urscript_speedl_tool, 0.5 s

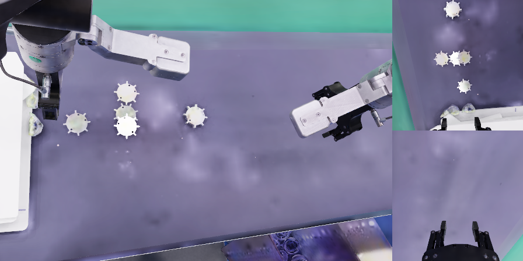R 412 609 209, 1 100 -1, -42 2 91, 50. L -43 583 205, 0 100 1, 1 1 -100, 53. Camera 697, 27 93 26, 96 -28 0

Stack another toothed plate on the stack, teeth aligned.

speedl(in_tool([-0.179, -0.087, -0.015, -0.01, 0.00, -0.07]), a=5) # right
rq_move(76) # right
speedl(in_tool([0.061, 0.024, 0.165, 0.01, 0.00, 0.43]), a=5) # left
rq_move(74) # left
